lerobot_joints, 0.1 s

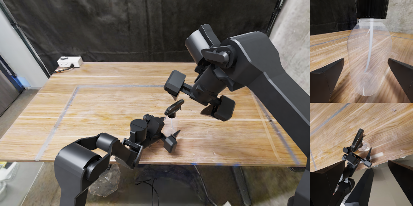R joints 27 106 123 -84 1 51, 360 -73 267, 36 17 -92, -36 -88 -30, 86. L joints -25 125 51 64 25 4, 436 -35 55, 63 -76 -17, -77 -64 2, 86. Camera 29 28 621, 69 1 -72, 1 -100 0
{"right_j1.pos": 26.5, "right_j2.pos": 105.6, "right_j3.pos": 122.5, "right_j4.pos": -83.8, "right_j5.pos": 0.6, "right_j6.pos": 51.2, "right_grip.pos": 100, "left_j1.pos": -25.2, "left_j2.pos": 125.3, "left_j3.pos": 50.8, "left_j4.pos": 63.6, "left_j5.pos": 24.9, "left_j6.pos": 3.9, "left_grip.pos": 100}

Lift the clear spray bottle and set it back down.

{"right_j1.pos": 26.5, "right_j2.pos": 105.6, "right_j3.pos": 122.5, "right_j4.pos": -83.8, "right_j5.pos": 0.6, "right_j6.pos": 51.2, "right_grip.pos": 100, "left_j1.pos": -25.2, "left_j2.pos": 125.3, "left_j3.pos": 50.8, "left_j4.pos": 63.6, "left_j5.pos": 24.9, "left_j6.pos": 3.9, "left_grip.pos": 52}
